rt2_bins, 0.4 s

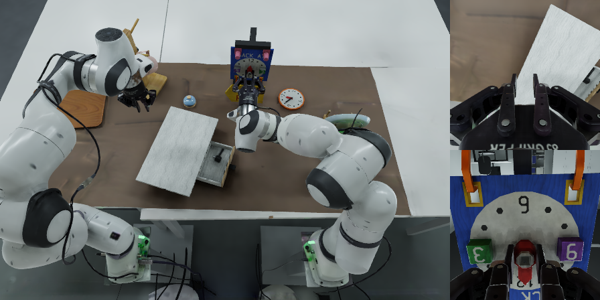R 637 -88 239, 99 -6 11, 6 100 2, 26. L 431 318 276, 0 0 -100, 12 -99 0, 28. Camera -168 -4 1145, 44 1 -90, 2 -100 0

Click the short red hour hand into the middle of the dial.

0 132 128 129 128 128 128 255 128 128 128 128 128 128 174
